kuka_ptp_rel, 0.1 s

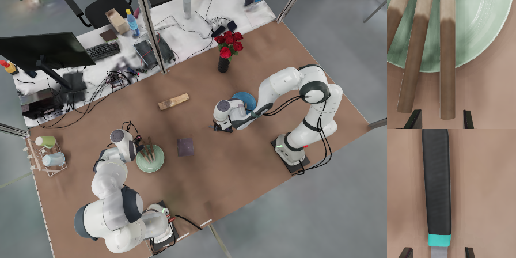R joints -6 28 52 -130 -37 143 -155, 352 -133 58, -1 1 -100, -74 67 1, 48. L joints -14 5 3 -144 2 156 158, 485 441 102, 11 2 -99, -18 98 0, 41. Camera 56 210 1343, 26 -14 -96, -46 -89 0

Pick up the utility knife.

R: PTP_REL {A1 -0.14, A2 0.30, A3 0.05, A4 -0.11, A5 -0.43, A6 0.08, A7 0.30}
L: GRIP(40.9)
